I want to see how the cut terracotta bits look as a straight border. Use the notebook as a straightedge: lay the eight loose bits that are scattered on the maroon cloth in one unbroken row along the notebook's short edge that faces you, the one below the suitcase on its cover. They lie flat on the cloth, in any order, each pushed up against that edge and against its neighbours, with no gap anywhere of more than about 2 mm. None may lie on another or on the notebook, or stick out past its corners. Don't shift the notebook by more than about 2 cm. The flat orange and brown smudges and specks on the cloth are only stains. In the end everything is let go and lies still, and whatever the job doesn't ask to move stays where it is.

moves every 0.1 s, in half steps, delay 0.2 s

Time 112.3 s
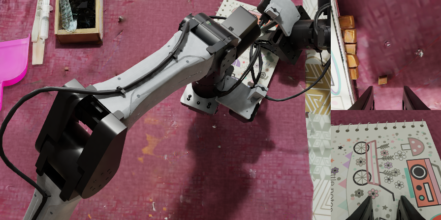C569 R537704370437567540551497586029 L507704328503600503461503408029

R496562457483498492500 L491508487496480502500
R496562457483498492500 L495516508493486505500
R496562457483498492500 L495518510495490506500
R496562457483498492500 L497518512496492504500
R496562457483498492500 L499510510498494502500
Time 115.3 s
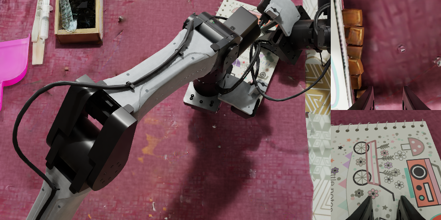C569 R537704370437567540551497586029 L508709335500600500464500407029

R496562457483498492500 L504500504500478500500
R496562457483498492500 L505500507500482500500
R496562457483498492500 L506502505500490500500
R496562457483498492500 L504502502500492500500
R496562457483498492500 L502502502500494498500
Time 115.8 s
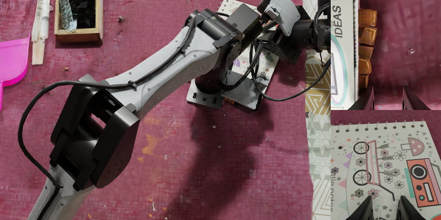C569 R537704370437567540551497586029 L509708335499600499471499404029

R496562457483498492500
R496562457483498492500
R496562457483498492500
R496562457483498492500
R496562457483498492500
R496562457483498492500 L495486493504496496506
R496562457483498492500 L487468487507498493506
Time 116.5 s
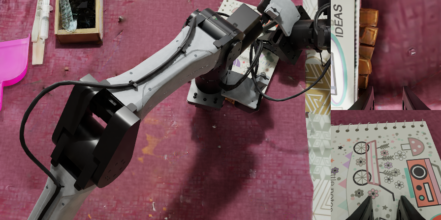C569 R537704370437567540551497586029 L509709335499600499472499404029

R496562457483498492500 L473448473504498496500
R496562457483498492500 L460428462500500500500
R496562459485498492500 L460432474502484498500
R496562459485498492500 L465450490505470494500
R496562457483498492500 L462472494502456496500
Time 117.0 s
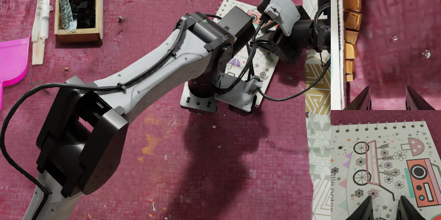C569 R537704370437567540551497586029 L504703332501600500477500403034

R496562457483498492500 L459484492500450496500
R496562457483498492500 L457482488500448496500
R496562457483498492500 L459476488501448494500
R496562457483498492500 L461472490501448494500
R496562457483498492500 L463476488501448494500
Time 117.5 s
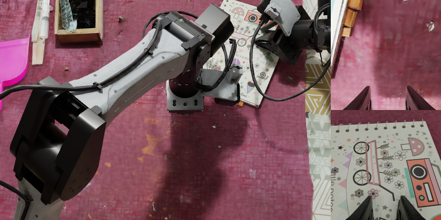C569 R537704370437567540551497586029 L495703332501600500509500400034

R496562457483498492500 L463478486499448494500
R496562457483498492500 L463480486499446492500
R496562457483498492500 L465478486499446492500
R496562457483498492500 L463478486501446492500
R496562457483498492500 L465480486501448492500
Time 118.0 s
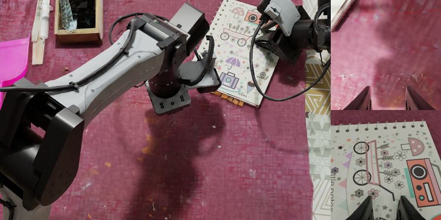C569 R537704370437567540551497586029 L487703332502600500539499408034

R496562457483498492500 L463480486501448492500
R496562457483498492500 L463480486499448494500
R496562457483498492500 L463482486499448494500
R496562459485498492500 L465482488501448492500
R496562459485498492500 L465484486501446492500
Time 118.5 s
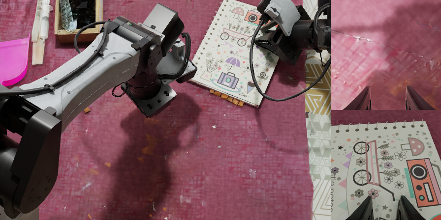C569 R537704370437567540551497586029 L478703332503600501570498429034

R496562457483498492500 L463482486501446494500
R496562457483498492500 L463482486501446494500
R496562457483498492500 L463484486503448494500
R496562457483498492500 L465484486503448494500
R496562457483498492500 L463486486503448494500
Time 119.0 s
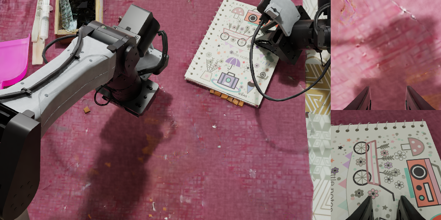C569 R537704370437567540551497586029 L471703331505600503589497454034

R496562457483498492500 L463486488503448494500
R496562457483498492500 L461486488503448494500
R496562457483498492500 L463486488502448496500
R496562457483498492500 L463488488502448496500
R496562457483498492500 L461488488502448496500
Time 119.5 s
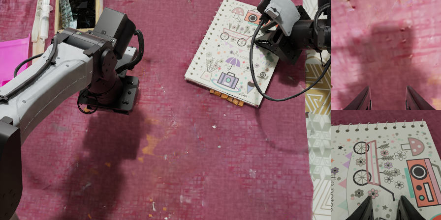C569 R537704370437567540551497586029 L463702331505600505599496486034

R496562457483498492500 L459488488502446496500
R496562457483498492500 L459488488502446496500
R496562457483498492500 L461488488504448498500
R496562457483498492500 L461490488504448498500
R496562457483498492500 L461490488504448498500
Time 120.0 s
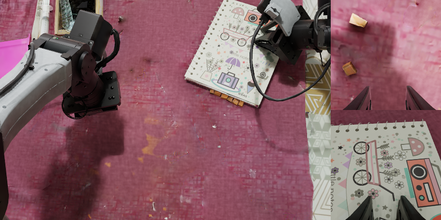C569 R537704370437567540551497586029 L455702331505600508598493521034

R496562459485498492500 L457490490504446500500
R496562459485498492500 L466502495498462504500
R496562457483498492500 L476512500491478505500
R496562457483498492500 L484520502489492507500
R496562457483498492500 L490518503489498507500
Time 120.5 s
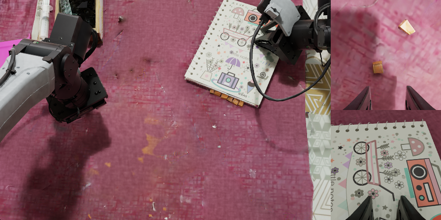C569 R537704370437567540551497586029 L448704331504600507587493548034

R496562457483498492500 L493510505493500505500
R496562457483498492500 L493504509497502506500
R496562457483498492500 L491506509495502506500
R496562457483498492500 L491508507493502505500
R496562457483498492500 L491508507495502506500
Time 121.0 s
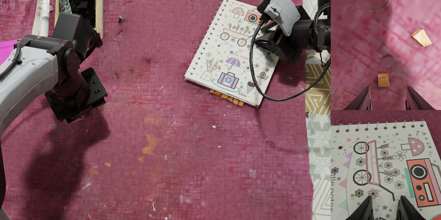C569 R537704370437567540551497586029 L448707332503600502587496550034

R496562457483498492500 L491506505495504506500
R496562457483498492500 L492502503497504506500
R496562457483498492500 L492502501497504506500
R496562457483498492500 L494502499497504506500
R496562457483498492500 L494502499497504506500
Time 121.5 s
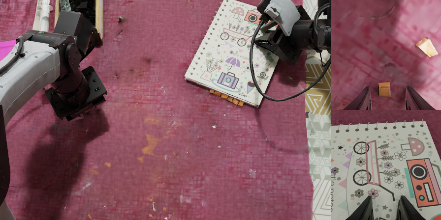C569 R537704370437567540551497586029 L447709332502600499586498550034

R496562457483498492500 L494502499499504506500
R496562459485498492500 L494502499500504504500
R496562459485498492500 L492502497500504504500
R496562457483498492500 L494502497500504504500
R496562457483498492500 L494502497497504506500
R496562457483498492500 L494502497499504506500
R496562457483498492500 L494502499500504504500
R496562457483498492500 L492502499500504504500
R496562457483498492500 L494502497499504506500
R496562457483498492500 L494502497499504506500
R496562457483498492500 L492502499500504504500
R496562457483498492500 L492502499500504504500
R496562457483498492500 L494502497499504506500
R496562457483498492500 L494502497499504506500
R496562457483498492500 L494502497500504504500
R496562457483498492500 L494502497500504504500
R496562457483498492500 L492502497499504506500
R496562457483498492500 L494502497499504506500
R498562460485498492500 L494502497500504504500
R496562459485498492500 L492502497500504504500
R496562457483498492500 L494502497499504506500
R496562457483498492500 L494502497500504504466
R496562457483498492500 L494502497500504504466
R496562457483498492500 L494502497500504504489
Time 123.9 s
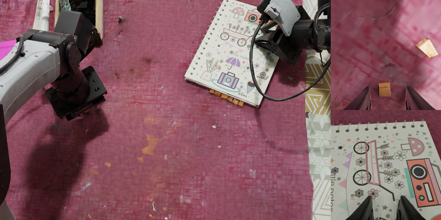C569 R537704370437567540551497586029 L447709333502600499586499551010

R496562457483498492500 L494502497497504506493
R496562457483498492500 L494502497497504506493
R496562457483498492500 L494500497500504504493
R498562458483498492500 L494500497500504504493
R496562457483498492500 L494500497500504504493
R496562457483498492500 L496464502502504504493
R496562459485498492500 L496430504506504503493
R496562457483498492500 L507438509508514503493
R496562457483498492500 L517456514512524501493
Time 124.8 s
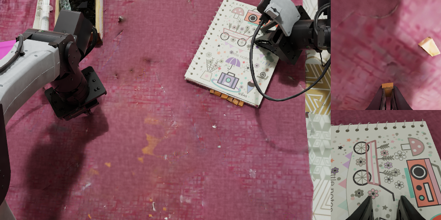C569 R537704370437567540551497586029 L447707331501600496586501551008

R496562457483498492500 L524478504506530503493
R496562457483498492500 L528490497502534504493
R496562457483498492500 L536490498502544504493
R496562457483498492500 L540492500502552504493
R496562457483498492500 L540492500502556504493
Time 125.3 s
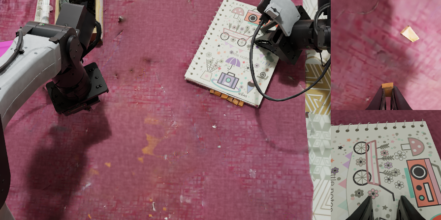C569 R537704370437567540551497586029 L451703332501600499593499536008

R496562457483498492500 L540494498502560504493
R496562457483498492500 L540494498502560504493
R496562457483498492500 L542494498502562504493
R496562457483498492500 L542494498502562504493
R496562459485498492500 L542494498502562504493
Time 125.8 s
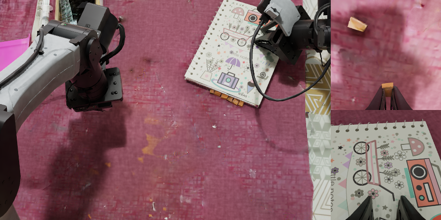C569 R537704370437567540551497586029 L459704332501600499600499503008

R496562459483498492500 L540492498502560504493
R498562458483498492500 L540492498502560504493
R496562457483498492500 L542494498504562504493
R496562459485498492500 L542494498504562504493
R496562457483498492500 L543494496502562504493
